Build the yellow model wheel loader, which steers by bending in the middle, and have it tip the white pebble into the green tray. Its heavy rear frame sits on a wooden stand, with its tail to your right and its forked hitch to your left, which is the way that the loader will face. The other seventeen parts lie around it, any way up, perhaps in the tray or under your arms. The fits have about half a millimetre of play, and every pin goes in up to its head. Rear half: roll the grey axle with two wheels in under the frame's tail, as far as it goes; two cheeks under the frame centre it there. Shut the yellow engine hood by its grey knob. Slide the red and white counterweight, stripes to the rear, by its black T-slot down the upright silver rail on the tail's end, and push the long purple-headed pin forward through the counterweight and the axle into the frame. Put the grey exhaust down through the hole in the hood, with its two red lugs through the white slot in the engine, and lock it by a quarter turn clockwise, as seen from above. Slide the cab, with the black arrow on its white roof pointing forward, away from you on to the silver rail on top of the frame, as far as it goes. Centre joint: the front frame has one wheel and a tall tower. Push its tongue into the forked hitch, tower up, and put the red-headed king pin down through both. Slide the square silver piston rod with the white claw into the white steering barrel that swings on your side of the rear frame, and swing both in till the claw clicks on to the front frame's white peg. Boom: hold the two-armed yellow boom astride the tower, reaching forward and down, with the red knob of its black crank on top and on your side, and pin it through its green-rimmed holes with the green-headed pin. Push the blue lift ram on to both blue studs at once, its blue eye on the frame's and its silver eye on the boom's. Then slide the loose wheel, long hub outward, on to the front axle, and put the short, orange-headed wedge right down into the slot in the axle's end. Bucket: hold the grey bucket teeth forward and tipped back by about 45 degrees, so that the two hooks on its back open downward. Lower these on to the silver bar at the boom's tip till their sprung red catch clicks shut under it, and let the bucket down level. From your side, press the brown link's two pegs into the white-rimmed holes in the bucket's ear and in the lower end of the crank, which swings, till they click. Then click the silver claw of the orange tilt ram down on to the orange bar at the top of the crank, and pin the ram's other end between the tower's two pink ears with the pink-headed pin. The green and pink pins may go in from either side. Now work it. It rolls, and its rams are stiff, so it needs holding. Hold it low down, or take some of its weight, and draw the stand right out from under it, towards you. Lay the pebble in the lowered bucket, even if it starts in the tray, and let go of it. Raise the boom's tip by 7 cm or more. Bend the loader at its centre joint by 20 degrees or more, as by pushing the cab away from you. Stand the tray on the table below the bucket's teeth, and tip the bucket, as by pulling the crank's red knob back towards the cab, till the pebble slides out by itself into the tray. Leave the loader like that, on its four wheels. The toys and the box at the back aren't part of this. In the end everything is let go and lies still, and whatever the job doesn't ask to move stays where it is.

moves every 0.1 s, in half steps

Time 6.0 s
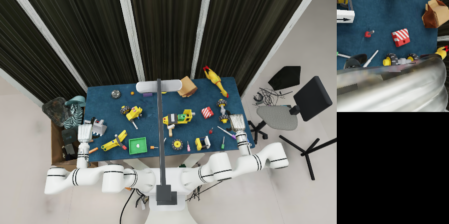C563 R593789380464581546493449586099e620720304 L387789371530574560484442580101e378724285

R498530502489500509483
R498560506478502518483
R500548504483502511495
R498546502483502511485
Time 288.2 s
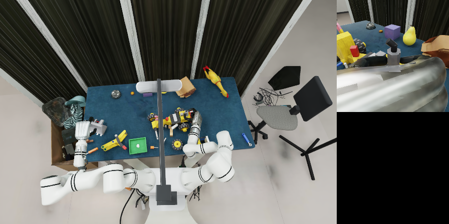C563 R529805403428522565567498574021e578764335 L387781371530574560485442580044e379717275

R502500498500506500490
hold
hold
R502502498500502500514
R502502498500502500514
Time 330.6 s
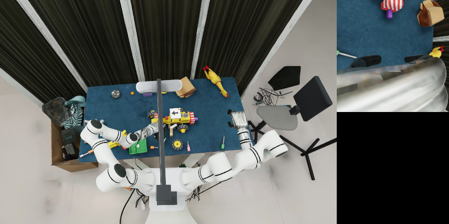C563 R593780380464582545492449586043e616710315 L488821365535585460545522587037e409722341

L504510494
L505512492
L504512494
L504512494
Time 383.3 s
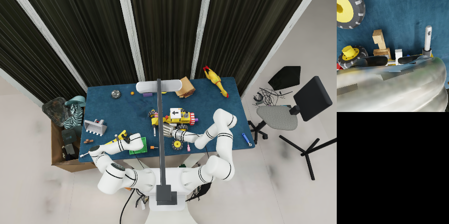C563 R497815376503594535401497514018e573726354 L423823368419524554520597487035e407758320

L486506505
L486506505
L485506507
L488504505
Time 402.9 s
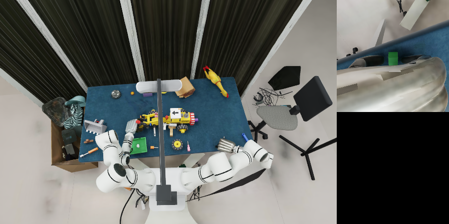C563 R595838353505598518404500528031e610746318 L456828390571563530475483595008e422747339

R502500500500500500493
R500502498500498500487
R498502498500498500488
R498502498500500500481
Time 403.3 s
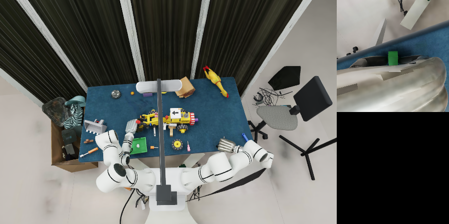C563 R595838353506598518404500527016e610746318 L456828390571563530475483595008e422747339

R500502496500500500485
R500502498500500500490
R500502498500500500490
R498502498500500500490
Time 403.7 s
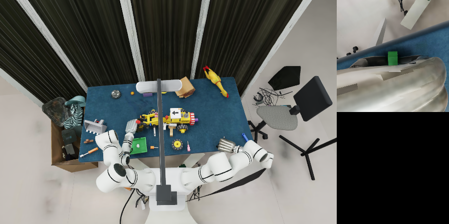C563 R595838353506598519404501527015e610746318 L456828390571563530475483595008e422747339

hold
hold
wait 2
R478474500500498498490
R456446502500494498490
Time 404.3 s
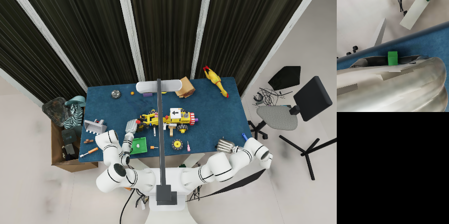C563 R591835352506598519403501526015e610741321 L456828390571563530475483595008e422747339

R443452511500494498490
R437476511500494494490
R437486507499494494490
R439484509500494496490
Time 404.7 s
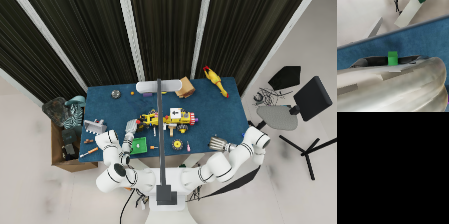C563 R578830354509598520402504521015e608728330 L456828390571563530475483595008e422747339

R437482511502492496490
R439482513502494496490
R439482513500494496490
R435484511500494496490
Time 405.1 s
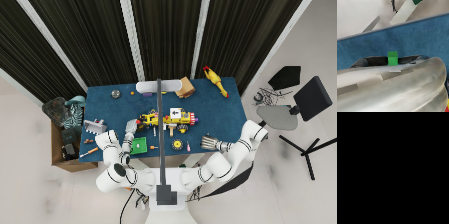C563 R565826355511597521402507516015e604722336 L456828390571563530475483595008e422747339

R437484513502494496490
R437484513502494496490
R435482513502494494490
R437482511500494496490
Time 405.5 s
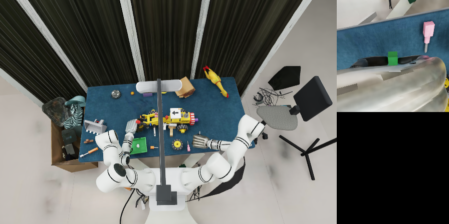C563 R551823357513597522401511511015e599717341 L456828390571563530475483595008e422747339

R437484513500494496490
R435484515502494496490
R435484511502494496490
R435484509500494496490
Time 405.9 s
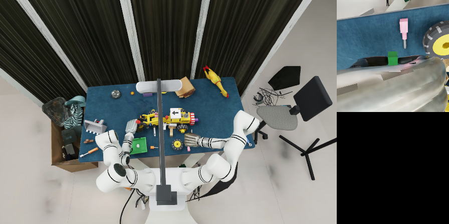C563 R538820359515596524401514506015e593714345 L456828390571563530475483595008e422747339

R431484508500494496490
R435484511502494496490
R435484509500494496490
R431484510500494496490
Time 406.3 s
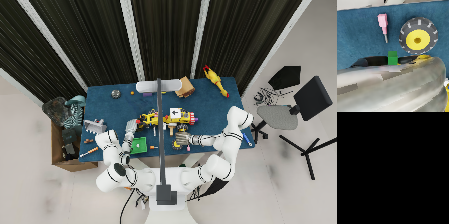C563 R525817360517595526402518501015e584711349 L456828390571563530475483595008e422747339

R433484508500494498490e460490517
R433484508500494498490e457488514
R431482508500494496490
R431482506500494496490
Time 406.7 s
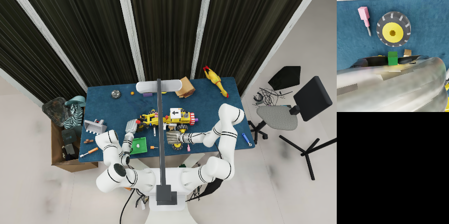C563 R511814362519594527402520496015e574708353 L456828390571563530475483595008e422747339

R433484508500494496490
R435486509502494496490
R441486509502494498490
R461490505
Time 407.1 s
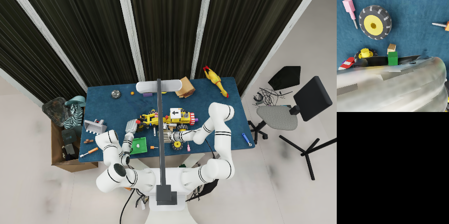C563 R499811363520594528403523492015e563705354 L456828390571563530475483595008e422747339

R471492512502498498490
R473494514
R473492516500498500490
R479494512
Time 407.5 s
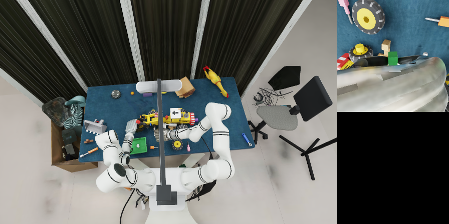C563 R494810365521594528403524491015e559703354 L456828390571563530475483595008e422747339

R483494511502498498490
R483494509
R483494509
R485494509500498500490
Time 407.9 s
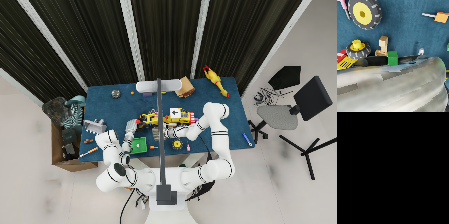C563 R491809367522593529404525490015e557702354 L456828390571563530475483595008e422747339

R485496509
R489496507
R494496503
R496498500
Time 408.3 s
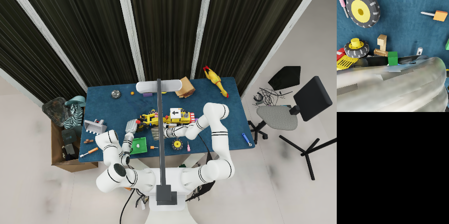C563 R490809368522593529404526489015e557702354 L456828390571563530475483595008e422747339

R496498502
R498498502
R498498502
R498498502
R498498502
R498498502
R498498504
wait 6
R498498502 L500498500
R496498506500504502490 L500496500
R493498507 L500496500
R493498507502504500490 L498496502
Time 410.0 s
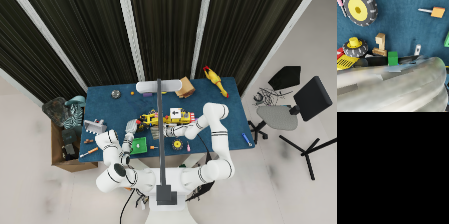C563 R489808369521593529403525491015e556702354 L456827389571563530475483595008e422747339

R495498508500506500490
R496500506
R498500504
hold
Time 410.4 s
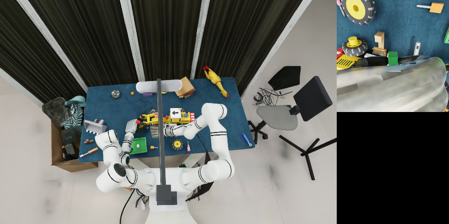C563 R488808370522593528403524494015e554702354 L456827389571563530475483595008e422747339

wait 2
R500500502
R500502504500502500490
R500500506
R500500506
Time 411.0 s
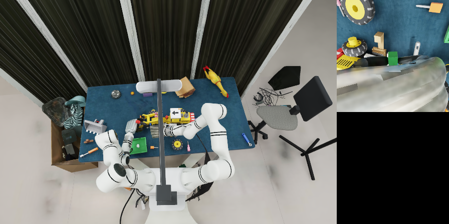C563 R488808370522594528403524494015e554702354 L456827390571563530475483595008e422747339

R499500508
R500502506500502498490
R499502508
R499500510
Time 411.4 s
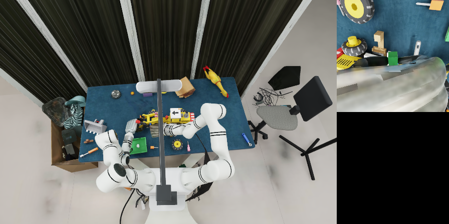C563 R488809372523593527403525495015e553702354 L456827390571563530475482595008e422747339

R501500510
R499498508
R499498510
R499498510
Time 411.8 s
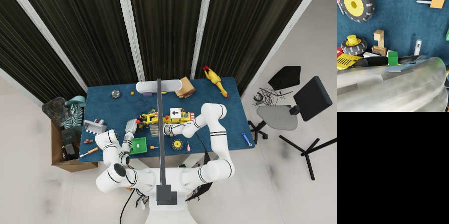C563 R488809373523593527403525495015e554703354 L456827390571563530475482595008e422747339

R499498512
R499498512
R501498510
R500500500500500500490
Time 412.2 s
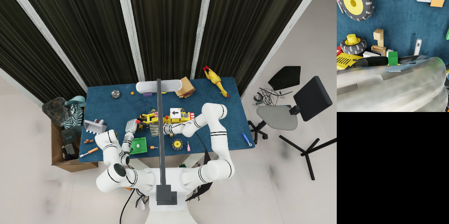C563 R488809373523593527403525495015e555703354 L456827390571563530475482595008e422747339

hold
R502498500
hold
hold
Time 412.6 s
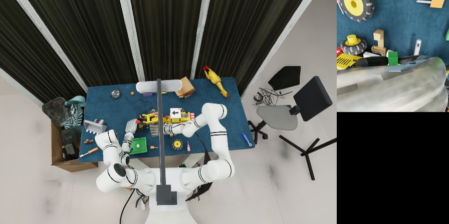C563 R488809373523594527403525495015e555703354 L456827390571563530475483595008e422747339

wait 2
R502496502 L502498500
R502496500 L504496500
R502496500 L502496500
hold
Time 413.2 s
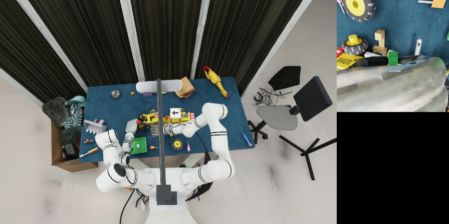C563 R488808373523593527403526495015e555702354 L457827389572563530475483595008e422747339

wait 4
R498500504
R497500508
R499500508
R500500506
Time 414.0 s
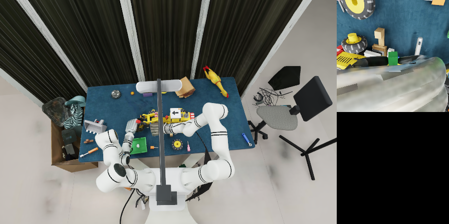C563 R488808374523593527403525495015e556702354 L457826390571563530475482595008e422747339

R499500508
R500500500
hold
hold
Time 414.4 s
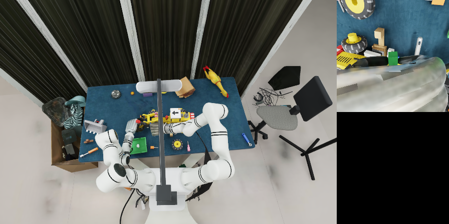C563 R488808374523593527403525495015e556703354 L457826390571563530475482595008e422747339

hold
hold
R500502500 L500502500
R500504500 L500504500
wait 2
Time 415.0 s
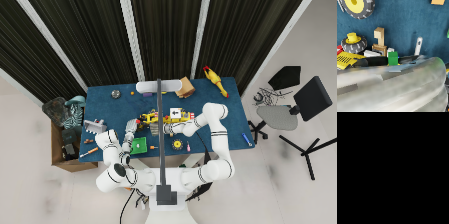C563 R488808374523593527403525495015e556703354 L457826390571563530475482595008e422747339

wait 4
R500500504
R499500508
R501500510
R500500500
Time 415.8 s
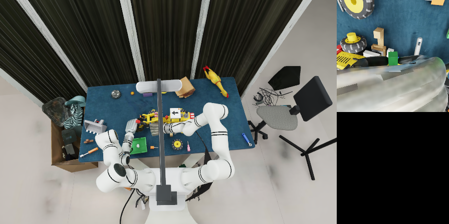C563 R488809374523594527403525494015e556703354 L456827390571563531475482595008e422747339

hold
hold
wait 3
R502498500
hold
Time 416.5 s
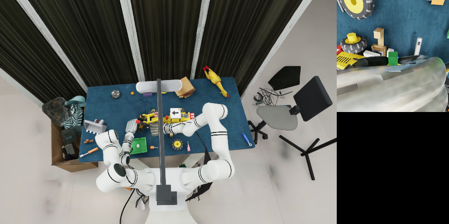C563 R488809374523593527403525495015e556703354 L457827390571563530475482595008e422747339

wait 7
R500500502
R500500504
R500498506
R500498506
